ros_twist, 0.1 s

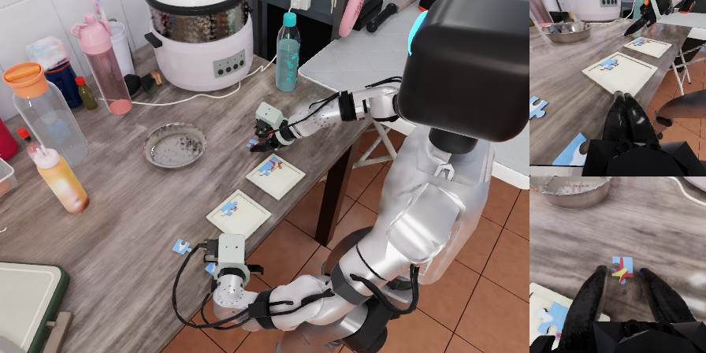R 411 -155 14, 76 9 -65, 12 -99 0, 43. L 303 137 12, 42 -83 -36, -90 -44 -1, 0. Camera 57 466 741, 30 -56 -78, -88 -47 0

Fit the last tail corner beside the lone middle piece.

right_twist: {linear: {x: -0.004, y: 0.005, z: -0.005}, angular: {x: 0.00, y: 0.00, z: 0.00}}
right_gripper: {position: 0.044}
left_twist: {linear: {x: 0.000, y: -0.005, z: 0.000}, angular: {x: 0.00, y: 0.00, z: 0.00}}
left_gripper: {position: 0.000}
